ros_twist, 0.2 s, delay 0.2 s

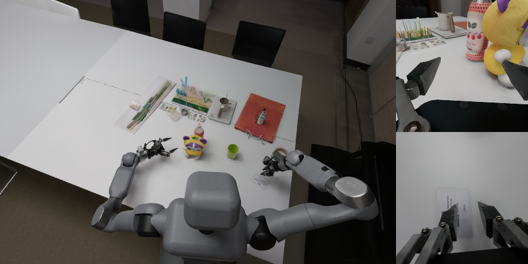R 391 -354 68, 14 28 -95, 90 -44 0, 33. L 534 224 87, 57 -81 -14, -82 -57 0, 87. Camera -130 38 1289, 54 2 -84, 8 -100 2

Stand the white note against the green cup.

right_twist: {linear: {x: -0.002, y: -0.014, z: -0.044}, angular: {x: -0.01, y: -0.01, z: 0.00}}
right_gripper: {position: 0.033}
left_twist: {linear: {x: 0.000, y: 0.000, z: 0.000}, angular: {x: 0.00, y: 0.00, z: 0.00}}
left_gripper: {position: 0.088}
